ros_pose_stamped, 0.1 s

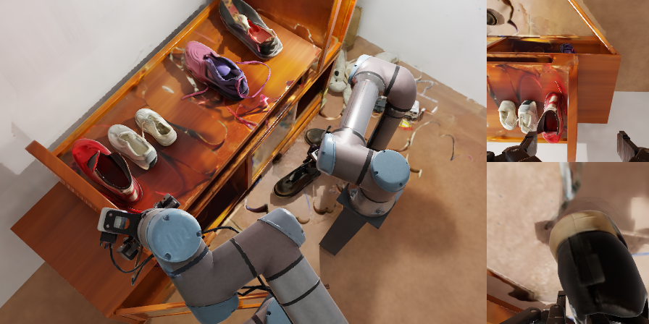R 310 -475 13, 34 45 -83, -74 67 6, 19. L 367 311 1001, 49 -1 -87, 0 100 -1, 88. Camera 45 376 1871, 25 -33 -91, -79 -61 0
right_pose: {position: {x: 0.3101, y: -0.4746, z: 0.0127}, orientation: {x: -0.379, y: 0.877, z: 0.143, w: 0.258}}
right_gripper: {position: 0.0187}
left_pose: {position: {x: 0.3674, y: 0.3113, z: 1.0008}, orientation: {x: 0.000, y: 0.967, z: -0.006, w: 0.254}}
left_gripper: {position: 0.0875}

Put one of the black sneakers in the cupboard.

right_pose: {position: {x: 0.3110, y: -0.4765, z: 0.0154}, orientation: {x: -0.379, y: 0.878, z: 0.142, w: 0.257}}
right_gripper: {position: 0.0001}
left_gripper: {position: 0.0876}
